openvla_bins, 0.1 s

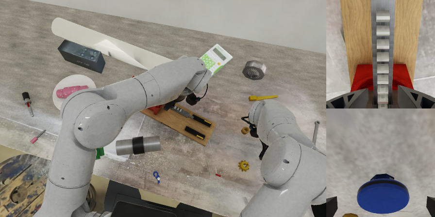R 448 179 905, 41 61 68, 59 -74 32, 77. L 25 -32 903, -22 26 94, -49 80 -34, 35. Camera 965, 0 -39 -92

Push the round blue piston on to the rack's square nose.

134 135 134 127 134 139 216 128 128 128 128 128 128 99
